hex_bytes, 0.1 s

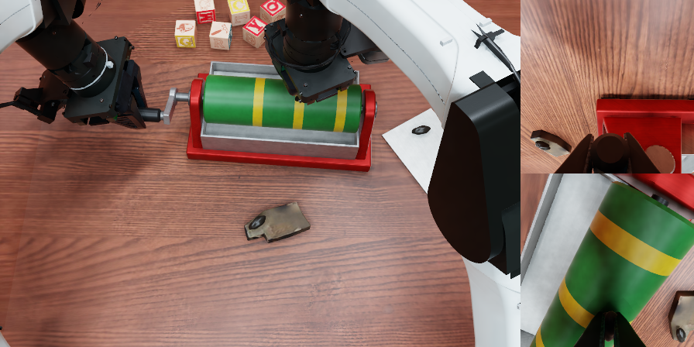R 53 588 383, 0 100 4, 42 4 -91, 6. L -157 619 370, 37 93 -2, 8 -1 100, 18. Camera 715, 0 91 42, 100 0 0

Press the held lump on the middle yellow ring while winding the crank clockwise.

800800800800800800FFF83B811895800800800DD6
